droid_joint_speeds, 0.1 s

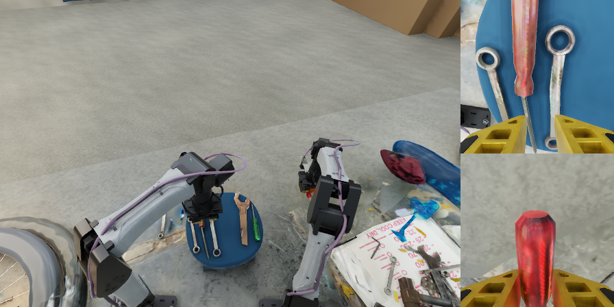R joints -15 126 107 -72 0 -19, 407 -342 69, -1 0 -100, 6 -100 0, 21. L joints -42 93 95 -91 0 -55, 208 44 207, 0 -1 -100, 23 -97 1, 21. Camera -88 -35 837, 67 1 -75, 3 -100 1

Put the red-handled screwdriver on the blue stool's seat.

[0.22, -0.26, -0.06, -0.20, 0.00, 0.18, 1.00, 0.27, -0.04, -0.07, 0.02, -0.03, 0.30, 0.76]
